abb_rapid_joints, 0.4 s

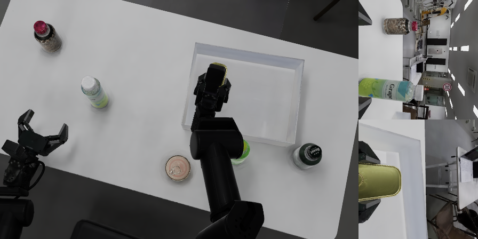R joints -53 -9 64 -39 -68 16 -25, 681 -100 70, 77 5 -64, 6 -100 -1, 57. L joints 20 1 14 -88 9 -20 -20, 417 321 104, 100 -6 -6, -6 -100 4, 107. Camera 243 -145 1353, 22 8 -97, 33 -95 -1
T_ROB_R: MoveAbsJ [-52.6,-8.9,64.0,-39.3,-67.6,16.0,-24.6], vmax, fine, tool0;
T_ROB_R: g_MoveTo 56.5;
T_ROB_L: MoveAbsJ [19.6,0.9,14.5,-87.5,8.7,-20.1,-20.1], vmax, fine, tool0;
T_ROB_L: g_MoveTo 106.6;

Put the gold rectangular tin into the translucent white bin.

T_ROB_R: MoveAbsJ [-53.0,-4.3,64.7,-29.3,-66.1,12.5,-20.5], vmax, fine, tool0;
T_ROB_R: g_MoveTo 39.5;
